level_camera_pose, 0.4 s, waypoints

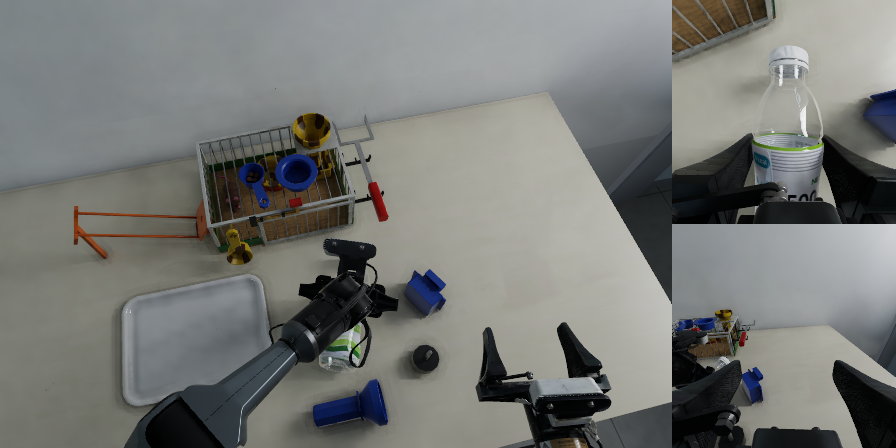R 261 651 174, -6 14 99, 100 1 6, 100. L 25 822 296, 6 92 38, 99 1 -17, 69. Camera 864, 0 88 47, 100 0 0
R565663293494514599600501506100 L506706324506592538599501483069

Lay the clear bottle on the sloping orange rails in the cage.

R562661294487519597596526508100 L504691332512585552596502474054
